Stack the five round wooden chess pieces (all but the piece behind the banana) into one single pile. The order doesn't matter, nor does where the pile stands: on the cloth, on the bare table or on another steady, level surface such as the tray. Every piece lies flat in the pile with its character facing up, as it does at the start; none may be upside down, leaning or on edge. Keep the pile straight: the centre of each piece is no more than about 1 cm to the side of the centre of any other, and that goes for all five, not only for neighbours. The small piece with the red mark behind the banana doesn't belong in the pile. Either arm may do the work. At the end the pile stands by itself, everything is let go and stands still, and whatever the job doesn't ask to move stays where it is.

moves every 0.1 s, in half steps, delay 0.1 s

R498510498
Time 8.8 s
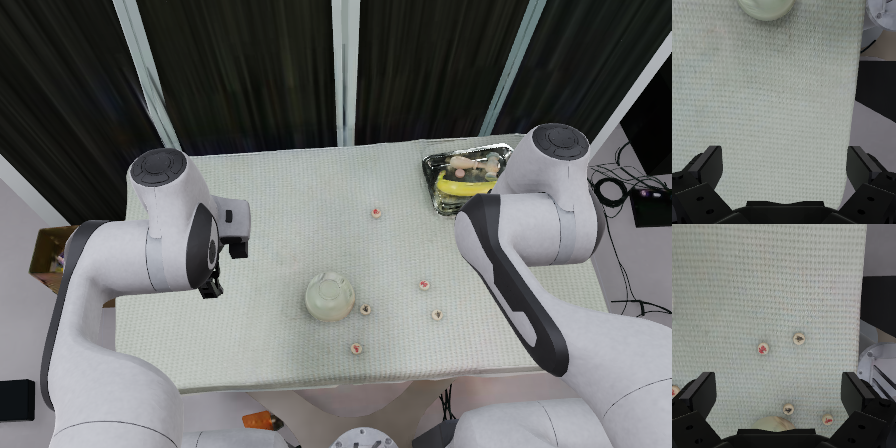C563 R568713349498600500506500400085e579628230 L444713336500600499510499401085e455627219

R495520497
R491542494
R486556493
R484568491500500498460
R482568493500500498460
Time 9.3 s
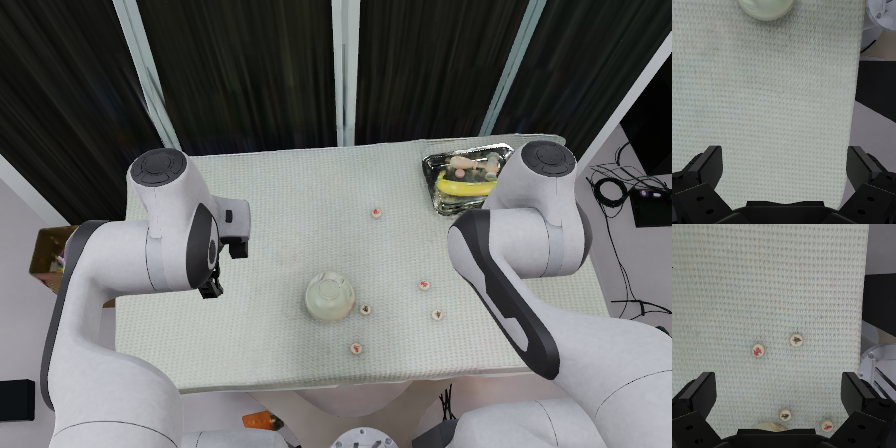C563 R566723347498600500506500400083e579628231 L444713336500600499510499401085e455627219

R485556495500500500463
R486558493500500500472
R486562491502500500481
R482572489502500500490
R482570491
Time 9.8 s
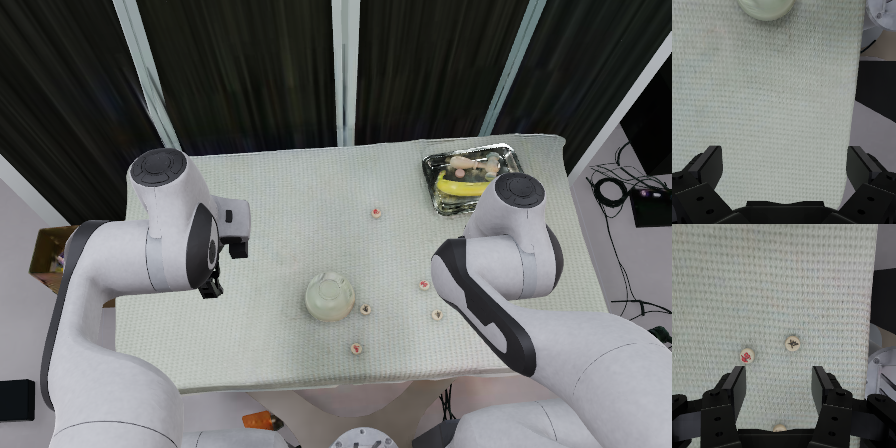C563 R562739344499600500507500400045e578625238 L444713336500600499510499401085e455627219

R482568493
R482568493
R484570491
R484570491
R484566493
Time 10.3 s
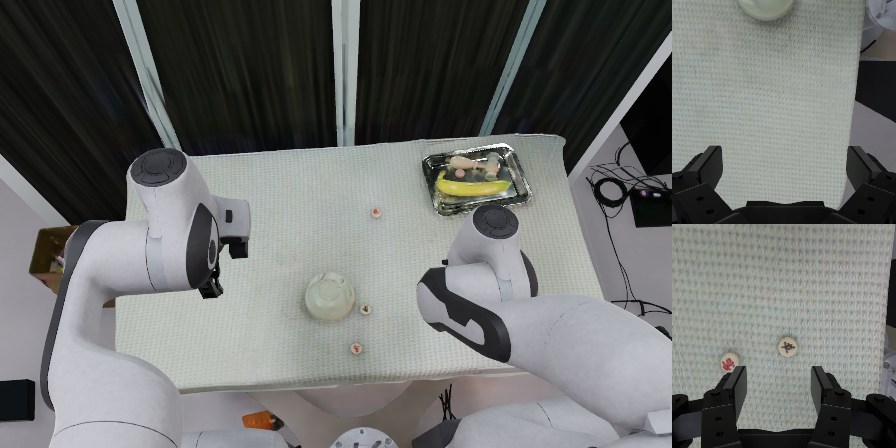C563 R558757341499600500507500400045e576621251 L444713336500600499510499401085e455627219

R489538498
R494530499
R496530499
R495542497500502498500
R494534499
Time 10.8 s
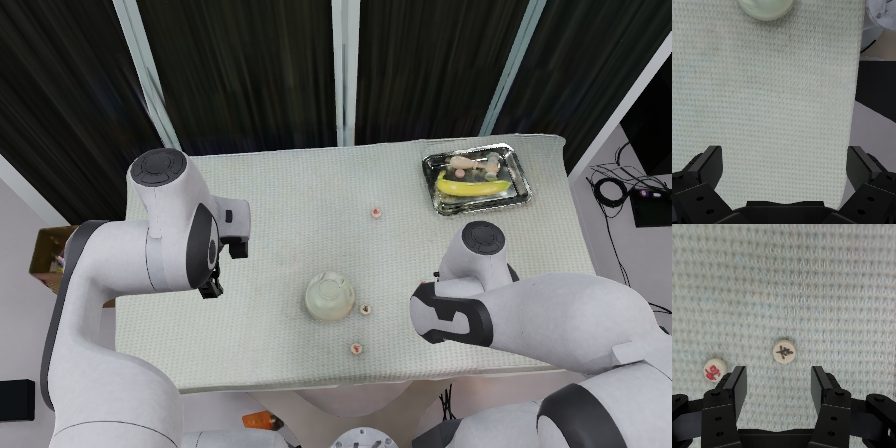C563 R557768340499600500506500400045e574620265 L444713336500600499510499401085e455627219

R496518501
R498514500
R500516500
R500518500
R500516502
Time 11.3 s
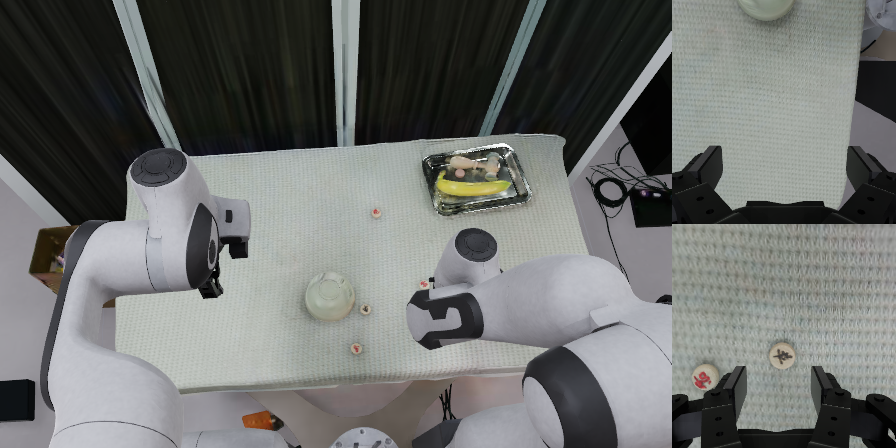C563 R556774339500600500506500400045e572620273 L444713336500600499510499401085e455627219

R500516502
R498516502
R498510502
hold
hold
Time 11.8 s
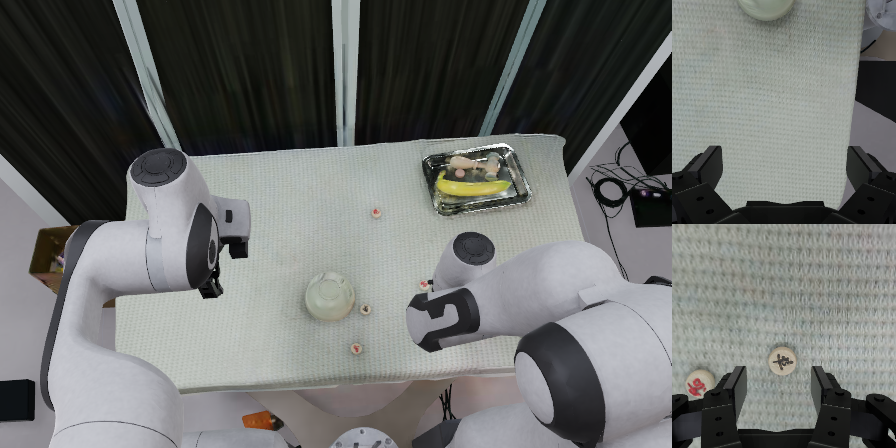C563 R556777339500600500506500400045e571621279 L444713336500600499510499401085e455627219

hold
hold
R502510498
R501522496
R501530496
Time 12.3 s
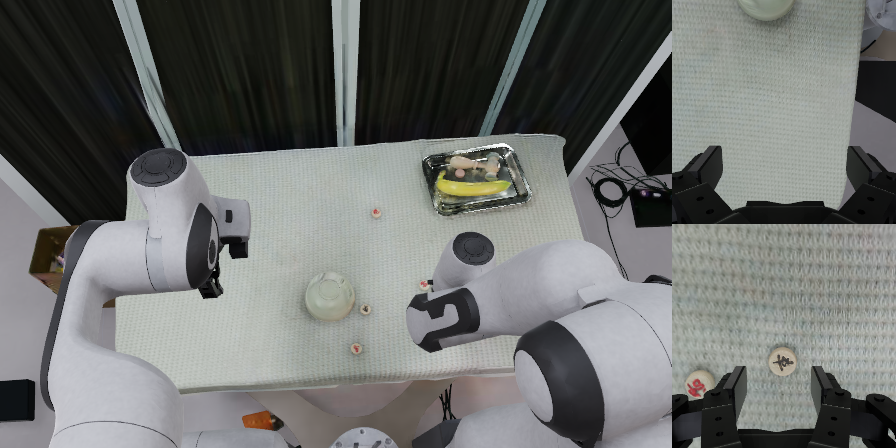C563 R556778339500600500506500400045e571622281 L444713336500600499510499401085e455627219

R500530498
R500524500
R500522500
R500518502
R500512502
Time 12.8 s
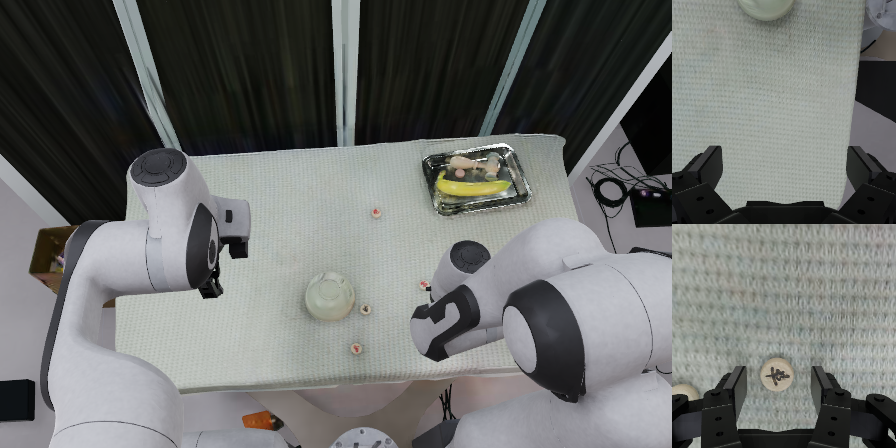C563 R556784338500600500506500400045e570624290 L444713336500600499510499401085e455627219

R498506502500500500460
R498502500500500500460
R498502500500500500460
R500502500500500500467
R500502500500500500476
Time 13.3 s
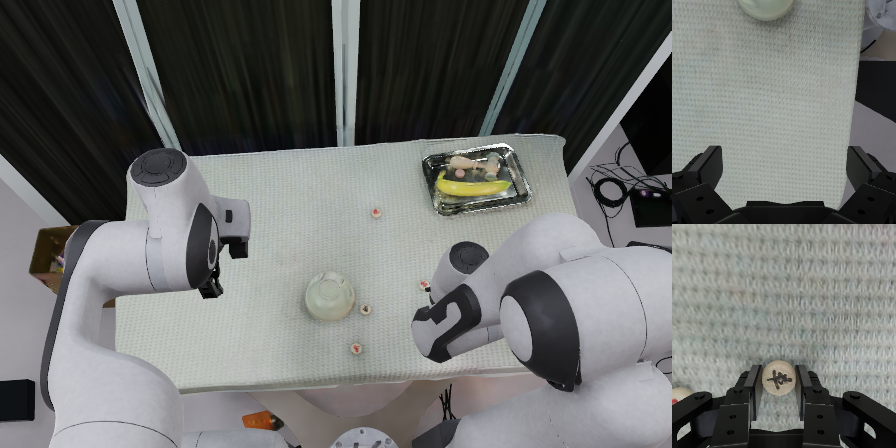C563 R556785338500600500506500400022e570624292 L444713336500600499510499401085e455627219

R500502500500500500478
R498490500500500500478
R498480500500502500478
R476470501498504500490
R453468501
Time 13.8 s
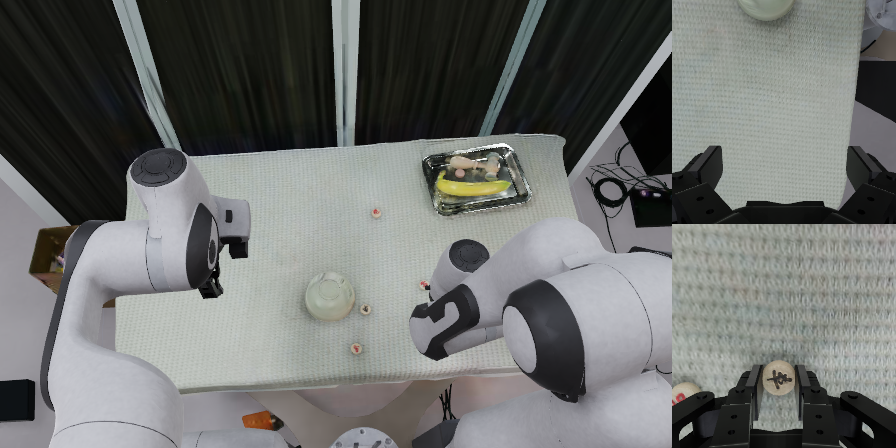C563 R555783339500600500505500400022e570623289 L444713336500600499510499401085e455627219

R431480502500502500490
R429490504500504500490
R437498502
R434498505500504500490
R432498505
